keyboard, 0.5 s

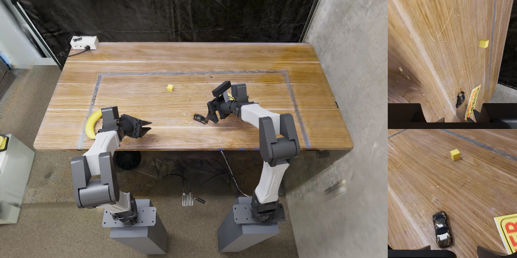R 107 899 638, -63 60 50, 68 11 73, 70. L -175 853 540, 38 64 67, 20 -76 62, 23. Camera 965, 1 85 52, 100 -2 0

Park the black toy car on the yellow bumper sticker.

R> a13 f2 w3 i1 q7 l4 z2 L> s1
